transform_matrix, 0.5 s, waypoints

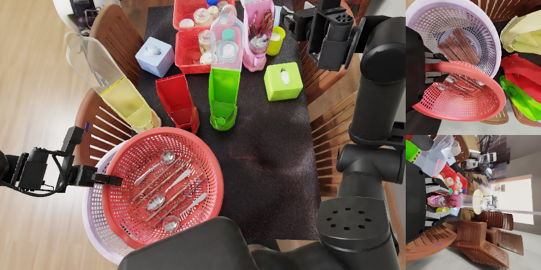R 543 -419 468, 89 -16 -42, -18 -98 0, 53. L 326 219 273, -22 -51 -83, -35 -76 55, 19. Camera 131 -68 937, 34 -2 -94, -32 -94 -10
right matrix: 0.411 -0.179 0.894 0.543 -0.073 -0.984 -0.163 -0.419 0.909 0.002 -0.418 0.468; gripper: 0.053
left matrix: 0.912 -0.349 -0.215 0.326 -0.410 -0.758 -0.508 0.219 0.014 0.551 -0.834 0.273; gripper: 0.019

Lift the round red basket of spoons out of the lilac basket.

right matrix: 0.412 -0.179 0.893 0.542 -0.073 -0.984 -0.163 -0.419 0.908 0.002 -0.418 0.468; gripper: 0.052
left matrix: 0.994 -0.086 -0.063 0.240 -0.107 -0.830 -0.548 0.028 -0.005 0.552 -0.834 0.276; gripper: 0.000
